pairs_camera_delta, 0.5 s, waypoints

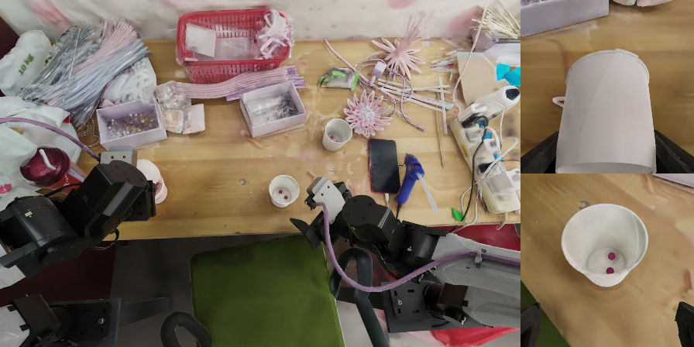R 107 74 652, -60 -25 76, 66 -69 30, 88. L -248 32 590, -1 -24 97, 100 -3 0, 57. Camera 707, 3 -35 -94

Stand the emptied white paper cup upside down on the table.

R: position x=-6 y=-7 z=-1 rotation rx=+2.1 ry=-0.8 rz=+0.7 grip=+1 | L: position x=-10 y=-1 z=+0 rotation rx=-26.3 ry=-2.6 rz=-1.7 grip=-7
